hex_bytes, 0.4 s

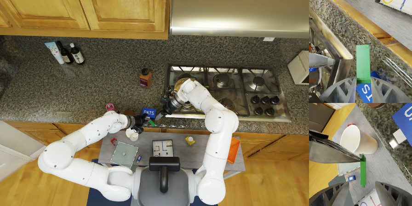R 7 1043 508, -66 69 -31, 41 67 62, 30. L -47 1068 500, 60 73 33, -65 69 -32, 17. Camera 1172, -1 86 51, 100 1 0

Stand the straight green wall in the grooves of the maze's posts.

800800800800800800A538097EC81980780F819FFF
